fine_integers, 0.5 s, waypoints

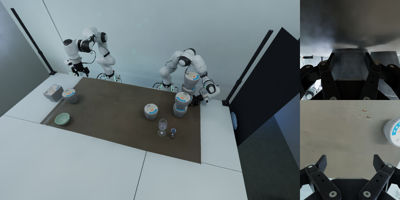R 516 -357 369, -3 -2 -100, 18 -98 2, 88. L 289 709 21, 29 -82 -50, 94 33 1, 64. Camera 1379 522 1171, -66 -16 -74, -24 97 0
51599,-35676,36871,31099,2816,-458,8758,28947,70893,2117,12679,17701,-7228,6447

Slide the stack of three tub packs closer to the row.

49913,-32654,37050,31071,4089,-13,8760,28317,62991,2466,13779,17184,-7976,6421
